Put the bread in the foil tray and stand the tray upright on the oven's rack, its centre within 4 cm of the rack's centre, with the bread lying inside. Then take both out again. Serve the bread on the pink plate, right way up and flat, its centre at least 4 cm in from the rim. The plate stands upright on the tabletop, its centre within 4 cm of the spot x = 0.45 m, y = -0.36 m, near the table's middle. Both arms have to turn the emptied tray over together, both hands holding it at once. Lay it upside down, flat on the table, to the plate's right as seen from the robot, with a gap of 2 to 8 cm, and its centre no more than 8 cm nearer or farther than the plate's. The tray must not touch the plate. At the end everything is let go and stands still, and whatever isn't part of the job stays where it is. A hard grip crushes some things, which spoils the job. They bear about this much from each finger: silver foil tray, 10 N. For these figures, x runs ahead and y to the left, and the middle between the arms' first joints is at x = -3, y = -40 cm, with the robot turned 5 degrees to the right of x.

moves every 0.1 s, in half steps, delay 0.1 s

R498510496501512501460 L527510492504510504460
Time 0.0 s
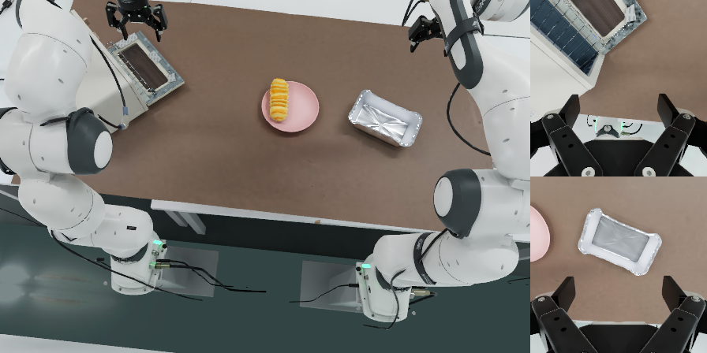C571 R609707407494600496599506491088e605655292 L417719421496598480600504500088e404658317

R495520490504522501460 L553520483509522505460
R492528488506530503460 L570526477512528508460
R491532483509536502463 L578528468516534512475
R488530475510540504478 L576528461519536512490
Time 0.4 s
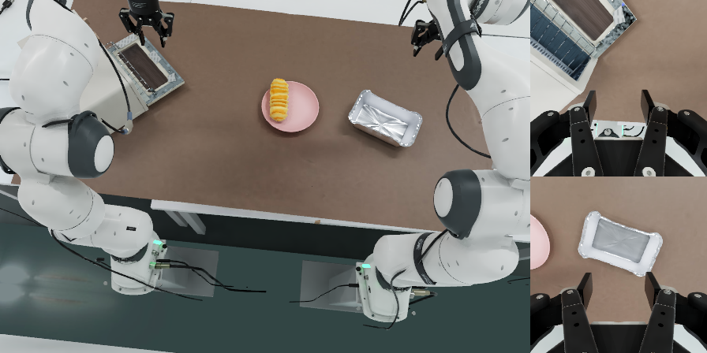C571 R609710407494600497598505483052e605655291 L425722421493598483600505492050e405657316

R485526472512538505488 L568524462519536512500
R483526468512538505500 L563524460520536513500
R483528468512540505500 L563524460520536513500
R484528470510538507500 L561524463519536512500
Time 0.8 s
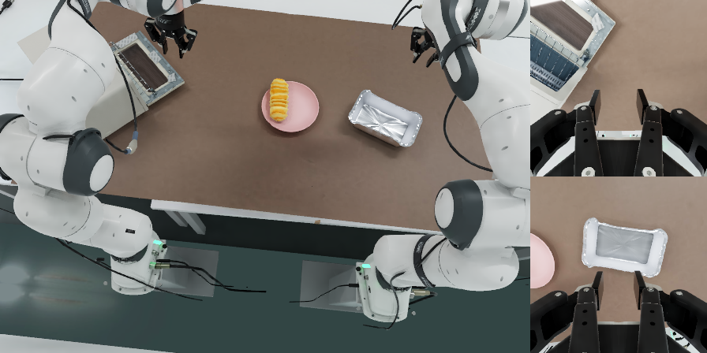C571 R608714406494600501594507466035e604654286 L438726417487599492597511476045e407656309

R484528470510540507500 L565526465519536512500
R486530471512540505500 L565526467519538512500
R486528474512540505500 L562524470519536512500
R485528472512540505500 L564524469519536512500
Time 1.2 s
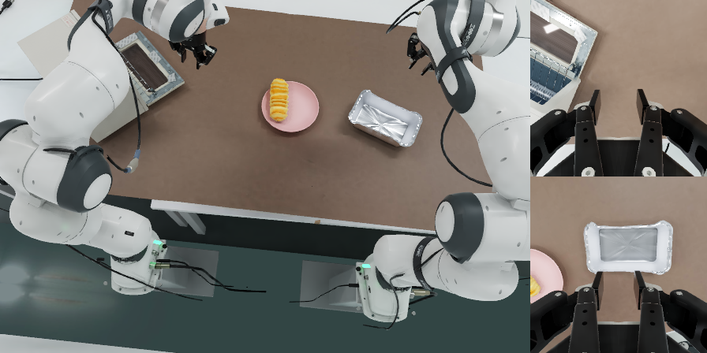C571 R607719403493600506586509449035e603654280 L450731412482598502591518462044e408655304

R485528472512540505500 L567524469519536512500
R487526472512538505500 L562522470519536512500
R487526472512540505500 L565522470520536510500
R487526472512540505500 L568522470520536510500
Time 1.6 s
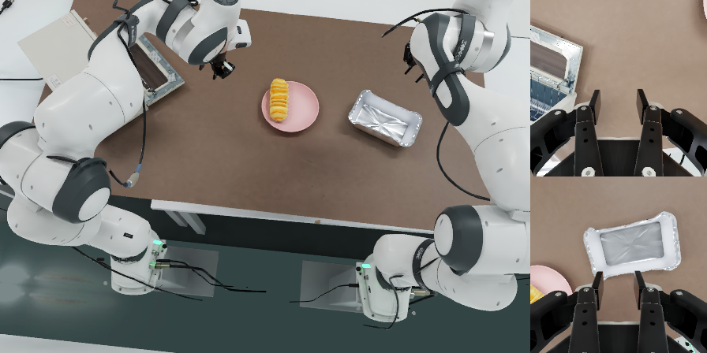C571 R605724401493599511575512435035e602653275 L462736408478597513582525448044e409655301

R487526472512540505500 L565520473520534510500
R487526472512540505500 L567520472520536510500
R487526472512540505500 L571520473522536512500
R489524474511538502500 L568520473520532510500
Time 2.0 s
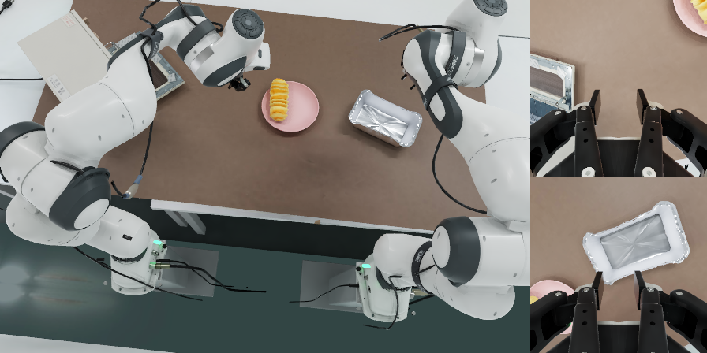C571 R604729399494599515562515423035e601654270 L474740404477594524570533437044e410655300

R489524474511540502500 L574522473520532510500
R489526474513542504500 L577526475519532509500
R492524473513540504500 L576526480519530509500
R492526473513540504500 L581530479517532508500
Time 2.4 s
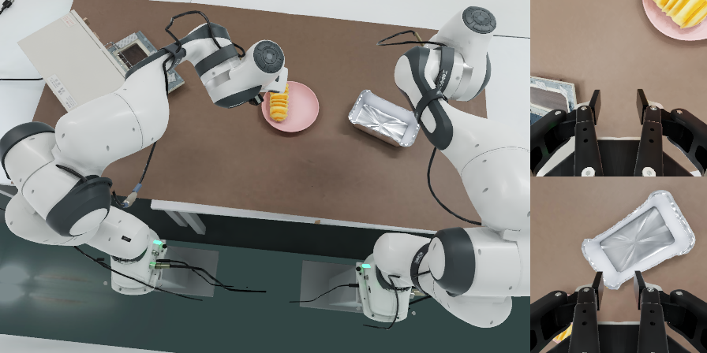C571 R603734397497598519546518413035e599654266 L485743399478591536556542429044e412655299

R493524472513540504500 L585532481517532508500
R492522473512538505500 L584532482517532508500
R492524473513540504500 L587532479517532508500
R493524475511540502500 L590532479517532508500
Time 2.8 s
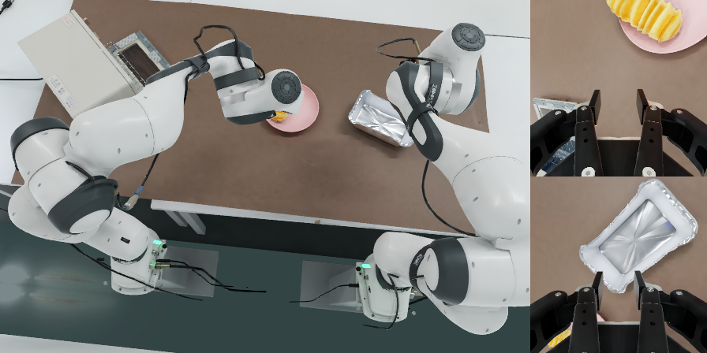C571 R601738395499597523530522407035e596655262 L497747396480586546541550424044e414656301

R495522476511540502500 L587530479516530506500
R495524473511540502500 L590530479517532505500
R496524475513540504500 L594530480517532505500
R496522475513538504500 L591528483517532505500
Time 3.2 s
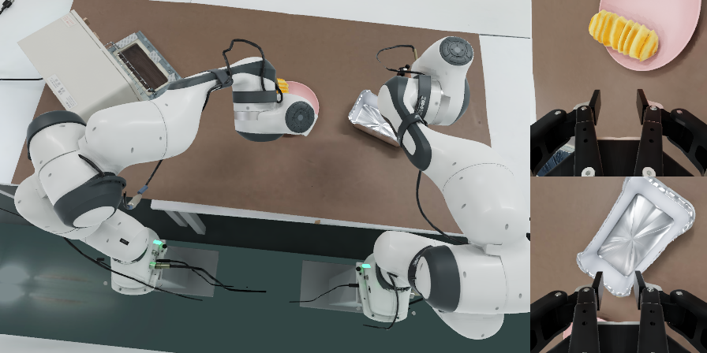C571 R600743393503597525512525404035e594656259 L509752392485582556526558422044e418657305

R496522475511538502500 L588542483514528505500
R498520476513540501500 L584554485513526504500
R498520476513540501500 L583564486513526504500
R499512480513530501500 L565550491507518501500
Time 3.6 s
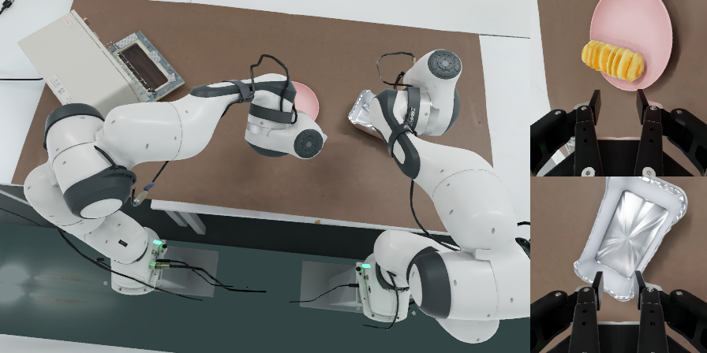C571 R599748391506596527494528404035e591657257 L519758388491576564511564424044e422659309

R502514480510528501500 L547560496504510498500
R502516480511532502500 L531568504503506497500
R501520482511536502500 L524580506
R502516483511528499500 L520568505
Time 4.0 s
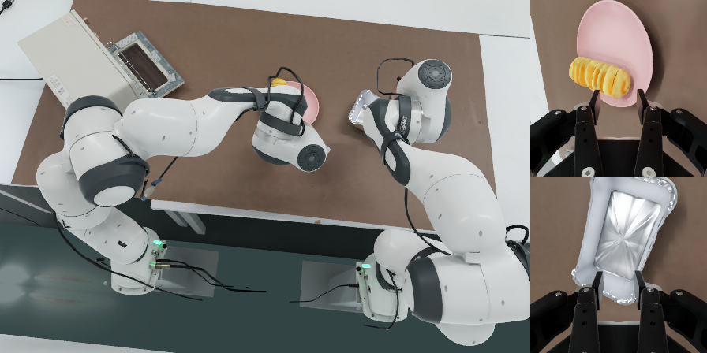C571 R598752389509595529481530407035e588657256 L524768387493575566506566425044e427662316

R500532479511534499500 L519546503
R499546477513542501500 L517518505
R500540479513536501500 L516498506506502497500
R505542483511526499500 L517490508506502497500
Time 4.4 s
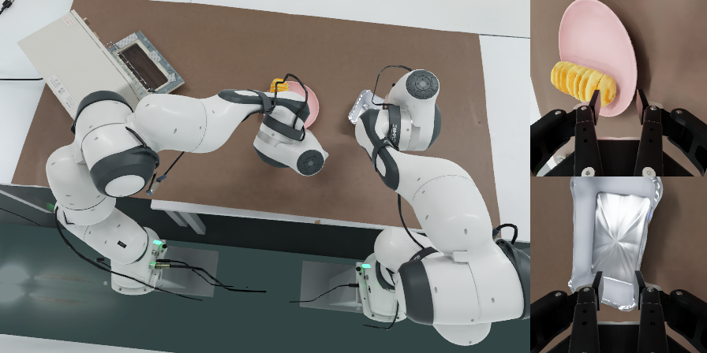C571 R597758387513595529466532412035e585658256 L525776387493576565505565424044e430665320

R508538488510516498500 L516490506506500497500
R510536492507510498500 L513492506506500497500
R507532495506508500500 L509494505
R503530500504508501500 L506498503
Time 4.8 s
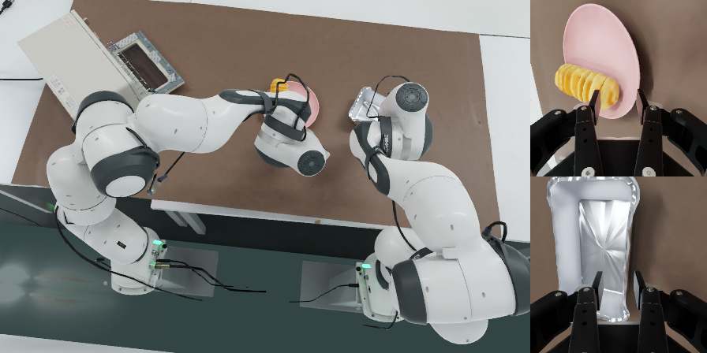C571 R597765385516594530460534415035e583659257 L526775387494575566505566425044e430665320

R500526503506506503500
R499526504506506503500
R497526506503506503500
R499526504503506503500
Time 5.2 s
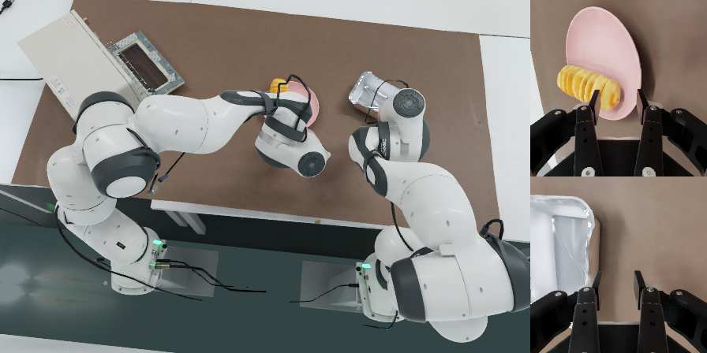C571 R598768384517594531459535416035e582658258 L527775387495574567506567426044e431665320

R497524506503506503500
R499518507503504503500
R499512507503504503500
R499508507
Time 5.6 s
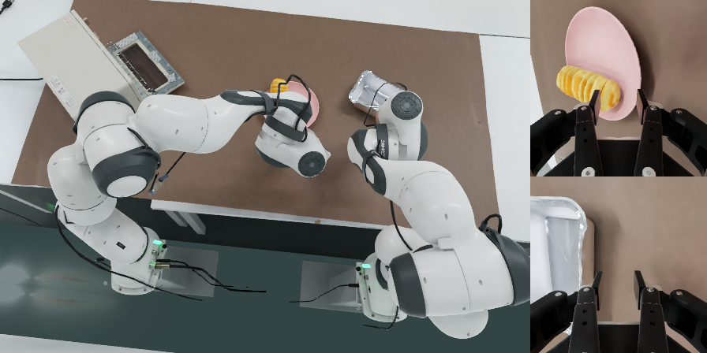C571 R598771384517594531459535416035e583658260 L527775387495575566506567426044e431665320

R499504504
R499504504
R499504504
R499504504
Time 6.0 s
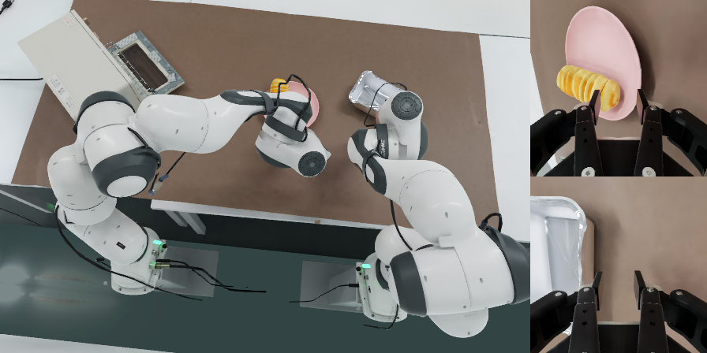C571 R598771385517594531458535416035e583658260 L527775387494574566506567426044e431665320

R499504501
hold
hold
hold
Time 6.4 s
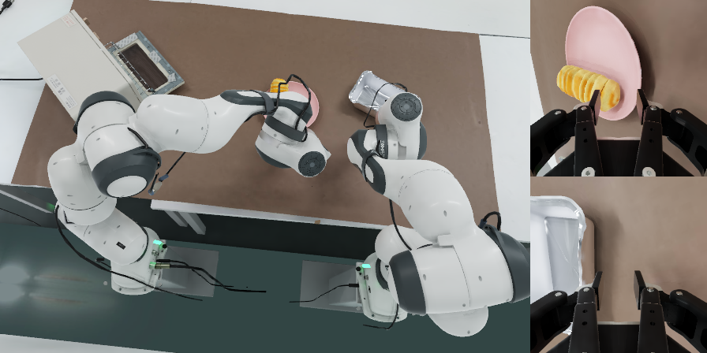C571 R597772385516593532457536417035e582658261 L527775387494574567506567426044e431665320

hold
L500506500
L500512500
L500518500
L500522500
L500524500
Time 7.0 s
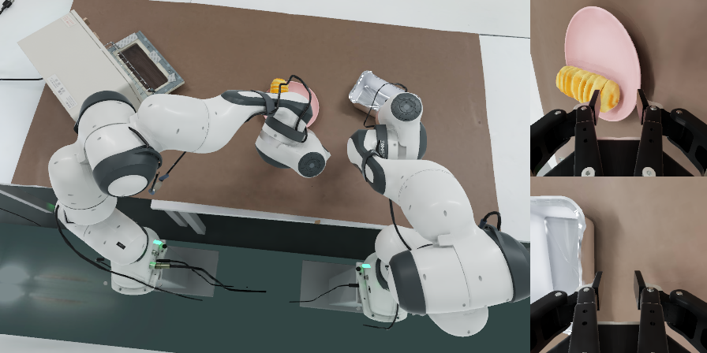C571 R597772385516593532457536417035e582658261 L527776388495574567506567426044e431665321

L499524501
L499524501
L500522503
L500522503
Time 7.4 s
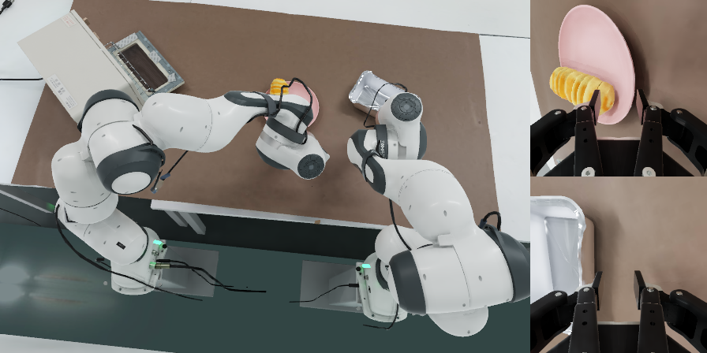C571 R597772385516593532457536417035e582658261 L527779387494574567506567426044e432666322

L500522503
L500522503
L500522503
L502522504
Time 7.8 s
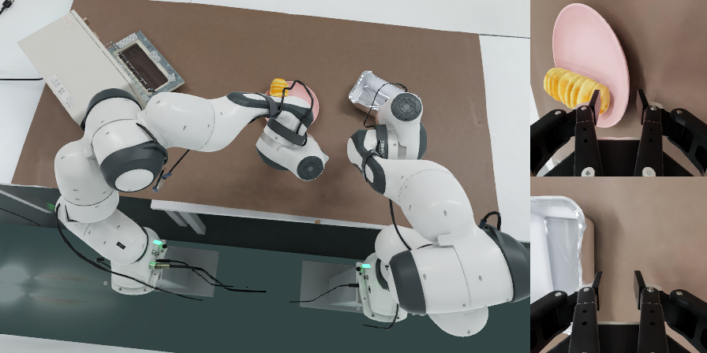C571 R597772385516593532457536417035e582658261 L526782387494574567506567426044e433667323

L502522504
L502524504
L502524504
L502524504
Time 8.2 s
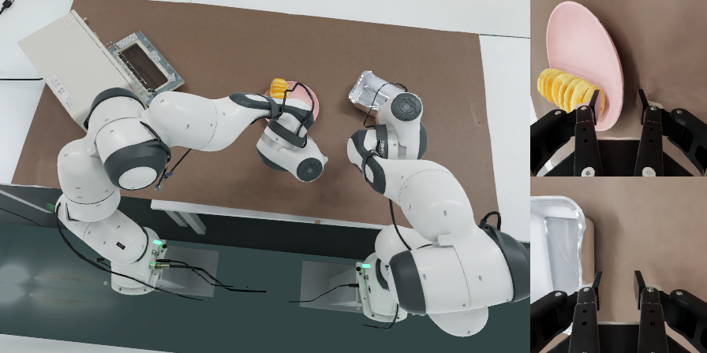C571 R597772385516593532457536417035e582658261 L526785388494574567506567426044e434669325

L503524506
L503522506
L504522504
L503522503
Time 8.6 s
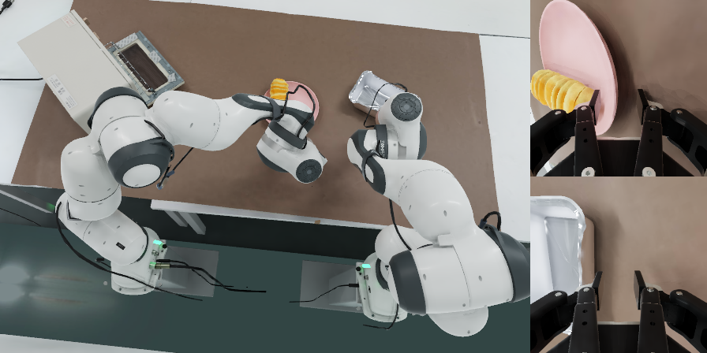C571 R597772385516593532457536417035e582658261 L526788388494574567505567426044e435670326

L501528501
L499534501
L500500500500500500500
L500500500
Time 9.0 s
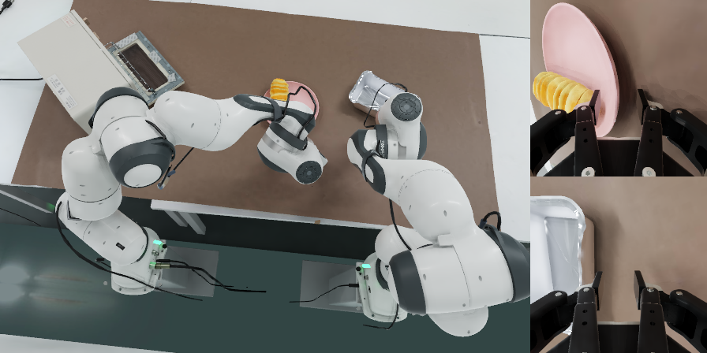C571 R597772385516593532457536417035e582658261 L527788388495573568506568427044e436670326

hold
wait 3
R501498531500502500500 L496502504497500500460
R503496559 L493502510494500500460
R503496576500504500500 L495502512494500500460
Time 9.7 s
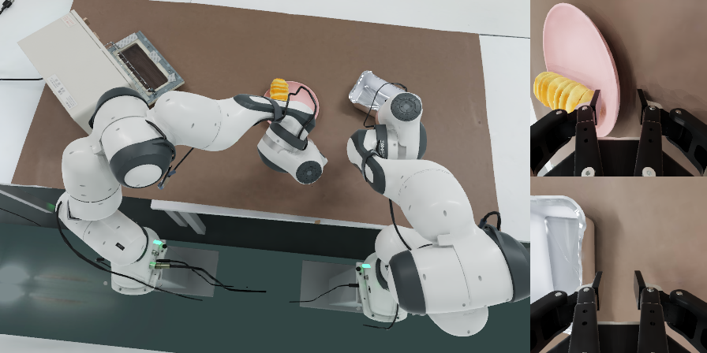C571 R597771386517593532457536417035e582658262 L527788389495573568506569427035e436670326

R507500596500506500500 L496502507493500499474
R508504607499506501500 L499502501493502499490
R506506603497506503500 L499502499494502500495
R505506578 L499502499494502500495
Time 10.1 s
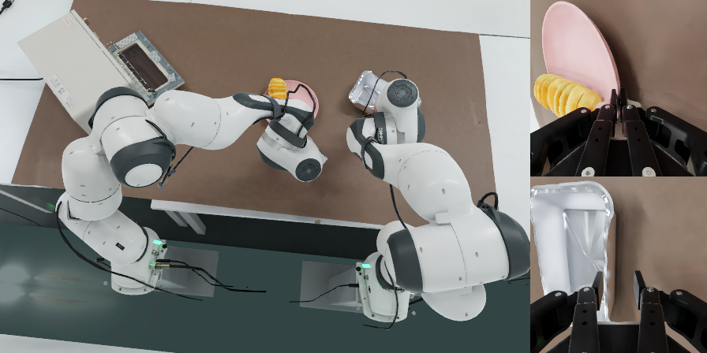C571 R598770396519593533455538419035e582657271 L526788390494573568506569427006e436670326

R502504551 L499502499494502500495
R504526528 L499502499494502500495
R505546515
R506564514
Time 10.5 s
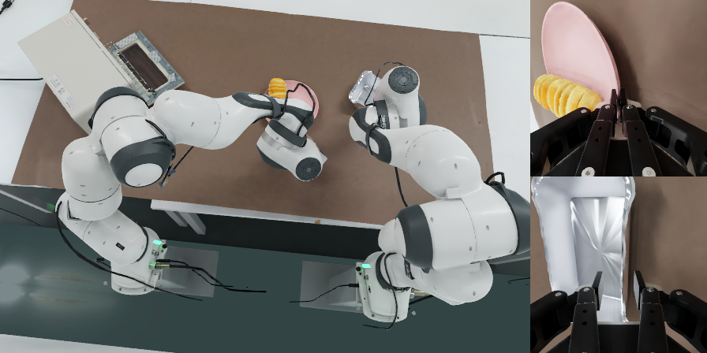C571 R598772403517593532453536419035e587656281 L526788390495574567506568427006e436670326

R508576512
R511576518
R511570521 L496498499
R508550521 L496498499
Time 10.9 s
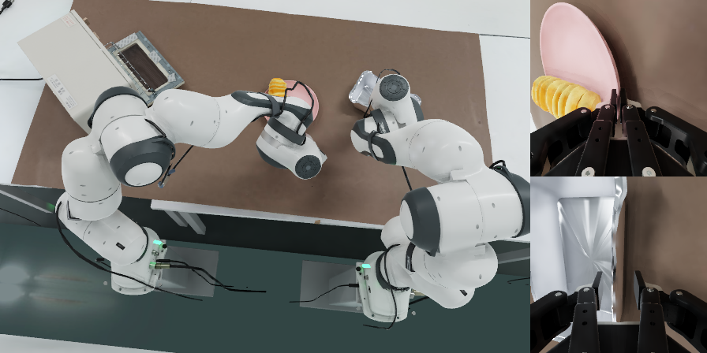C571 R598781403520593531454537419035e591656288 L527788390495575566506567426006e435670327

R504528522500500506500 L496498499
R501508523 L496498499
R501498520 L496498499
R504494517 L496498499
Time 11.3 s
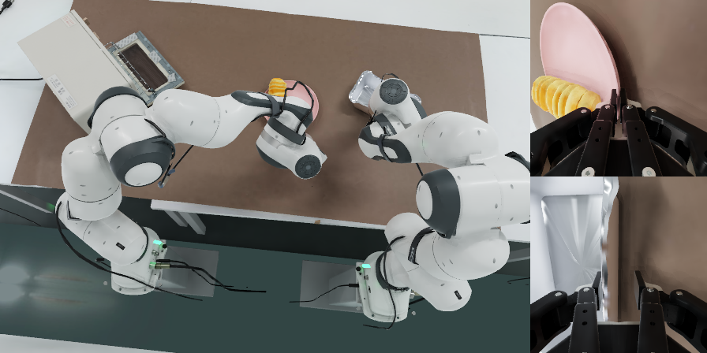C571 R599787404518593531453535419035e598656294 L527788390495575566506566426006e435670327

R506494514501500499473 L496498499
R508496510500500500473 L496498499
R506500505500500500474 L497498497
R503504503499500501489 L496498499
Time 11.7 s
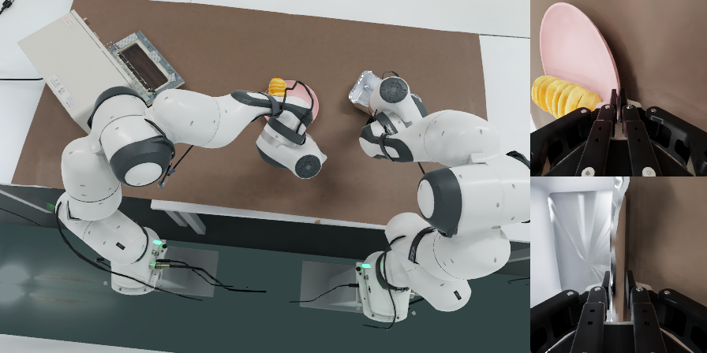C571 R599786406518593532453537420013e599656295 L527788390495575566506566425006e435670327

R501504499 L497498497
L497498497
hold
hold
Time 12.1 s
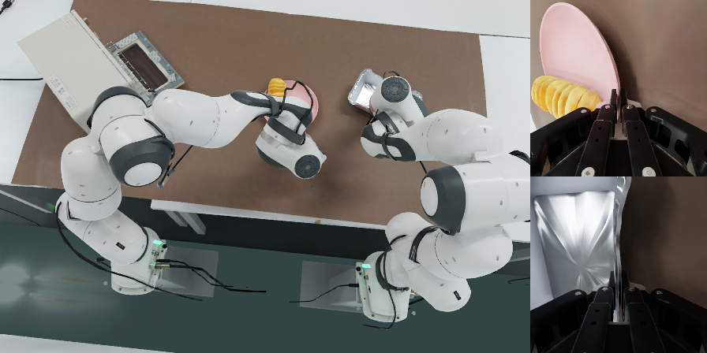C571 R599786406518593532453536420008e600656296 L526788390495575566506566425006e435670327

hold
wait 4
R500492500 L501492501
R500486500 L501486501
R500460500 L500460503
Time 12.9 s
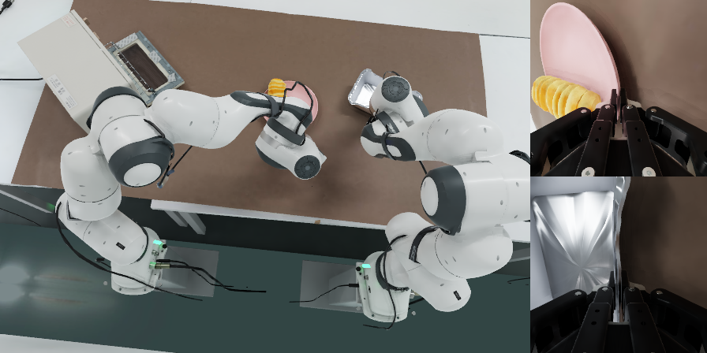C571 R599786406517594531452535420008e600656295 L526788390495575566506566425006e435669326

R503436500 L500436503
R507436498502498491500 L499442504
R510446498505498488500 L497456506
R510464495505500488500 L496480504
